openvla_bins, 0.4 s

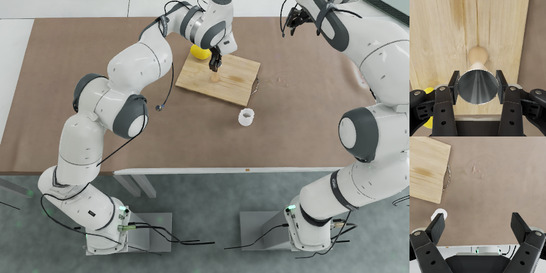R 350 -359 1050, 1 42 91, 100 1 -1, 88. L 49 -297 1244, -1 39 92, -34 86 -37, 47. Camera 1148, 1 -39 -92

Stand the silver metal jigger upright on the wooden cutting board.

128 128 128 128 128 128 255 128 128 128 128 128 128 253
